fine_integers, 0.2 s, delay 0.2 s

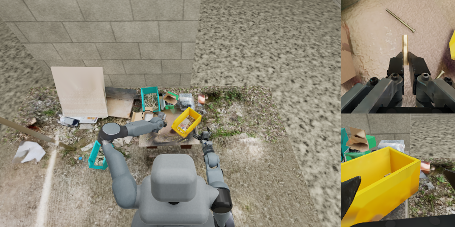R 543 -209 179, 96 15 -25, 16 -99 1, 101. L 632 87 85, 50 -11 -86, -31 -95 -6, 7. Camera -112 3 1416, 54 1 -84, 1 -100 -1
54274,-20896,17867,-24111,-2036,-18683,10140,63153,8747,8517,29663,-5003,8175,722

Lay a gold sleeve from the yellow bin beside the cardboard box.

54274,-20897,17867,-24111,-2036,-18683,10140,63988,11579,4320,29911,-4562,8214,0
